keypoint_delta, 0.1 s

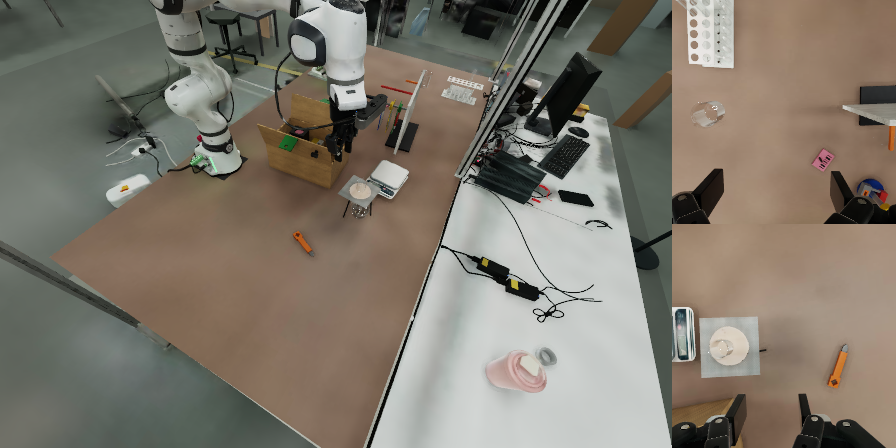R 55 514 637, 6 100 -4, -55 0 -83, 50. L 569 404 1626, -3 100 -5, -40 -6 -91, 88. Camera 868, 5 81 59, 100 -7 0

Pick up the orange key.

R462580469504500497491501507
